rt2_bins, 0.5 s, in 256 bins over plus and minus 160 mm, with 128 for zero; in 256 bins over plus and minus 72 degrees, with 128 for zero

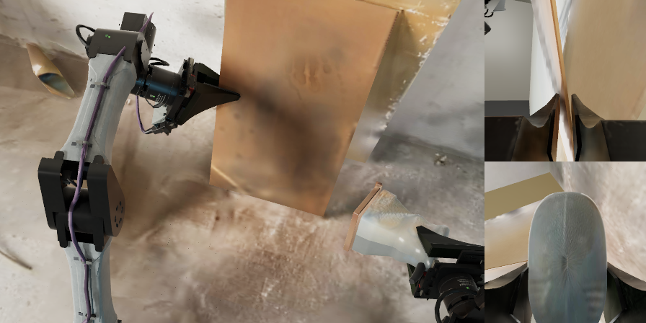R 340 -249 108, 82 25 -51, -52 -5 -86, 62. L 464 135 251, 16 -90 -42, 96 24 -15, 13. Camera 3 -18 1029, 40 12 -91, 28 -96 0

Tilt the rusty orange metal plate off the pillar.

0 152 120 98 147 113 143 192 128 129 128 128 129 128 254
